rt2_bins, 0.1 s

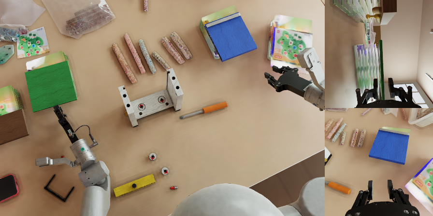R 388 -389 194, 78 31 -55, 37 -93 0, 28. L 534 306 64, 97 23 0, 0 0 100, 20. Camera 130 64 1126, 27 -9 -96, -32 -95 0

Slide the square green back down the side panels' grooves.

0 128 128 128 128 128 128 151 134 130 128 128 128 128 183
